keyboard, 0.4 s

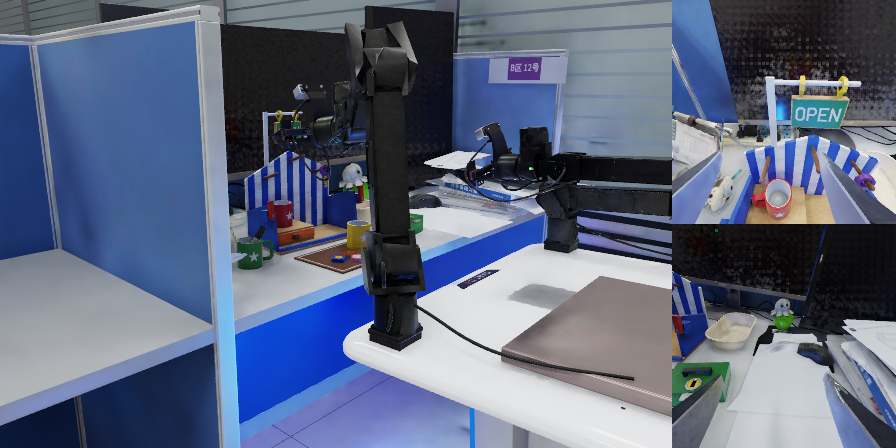R 320 205 1366, -68 10 73, 71 -16 69, 88. L -96 118 1231, -72 15 68, 69 3 72, 88. Camera 365, 0 25 97, 100 0 0

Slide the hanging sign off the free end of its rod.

L> d2 r8 w30 i1 e1
